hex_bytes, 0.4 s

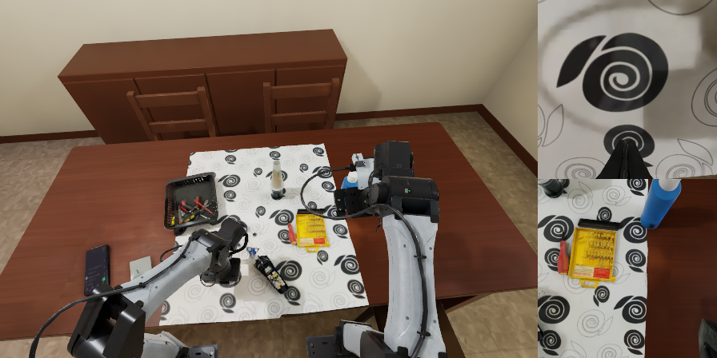R 203 550 357, -3 86 51, 99 -2 10, 97. L -155 807 259, 0 100 2, 100 0 -6, 2. Camera 876, -2 78 62, 100 3 0

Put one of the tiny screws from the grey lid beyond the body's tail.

80080080080080080000B5E7CF67E97EB7DF493FFF
